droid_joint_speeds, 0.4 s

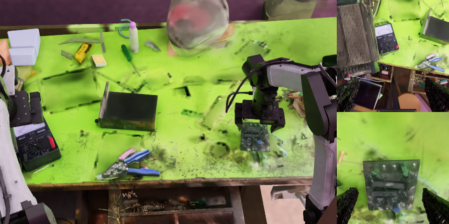R joints 8 112 74 -52 0 23, 348 -262 30, 1 0 -100, -27 -96 0, 94. L joints 13 77 98 -83 7 10, 279 356 314, 47 -1 -88, 1 -100 2, 94. Camera -331 129 1040, 61 -11 -78, -18 -98 0

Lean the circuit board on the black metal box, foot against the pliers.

[-0.02, 0.00, 0.00, 0.00, -0.03, -0.02, 0.00, 0.00, 0.00, 0.00, 0.00, 0.00, 0.00, 0.00]
